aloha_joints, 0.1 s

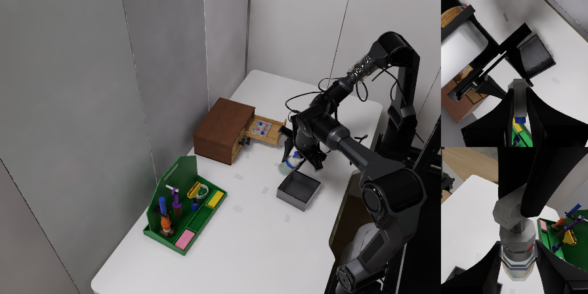R joints 33 104 -48 -71 -49 9, 260 49 186, 11 93 -35, 90 6 43, 40. L joints -39 85 -70 -15 60 101, 232 53 249, 11 -40 -91, -69 63 -36, 14. Camera 95 842 1046, 32 -63 -71, -89 -45 0
[-0.680, 1.488, -1.228, -0.270, 1.051, 1.768, 0.14, 0.570, 1.818, -0.833, -1.235, -0.856, 0.162, 0.40]

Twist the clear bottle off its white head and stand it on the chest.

[-0.673, 1.470, -1.200, -0.285, 1.015, 1.736, 0.00, 0.578, 1.813, -0.813, -1.188, -0.853, 0.134, 0.29]
